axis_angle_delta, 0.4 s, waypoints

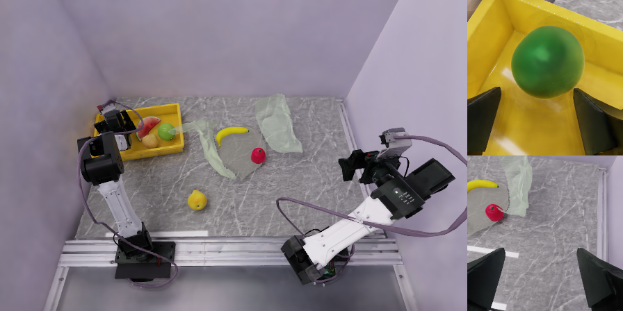R 187 -349 345, 94 16 -31, 17 -99 2, 84. L 521 517 36, 72 53 -45, 59 -81 0, 86. Camera -177 8 952, 52 -1 -85, -1 -100 1

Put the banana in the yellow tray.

right position: 0.0 0.1 0.1; rotation: 0.38 0.16 -0.91 0.7; gripper: 8.5
left position: -1.9 -5.9 7.7; rotation: 0.22 0.23 -0.95 10.5; gripper: 7.2
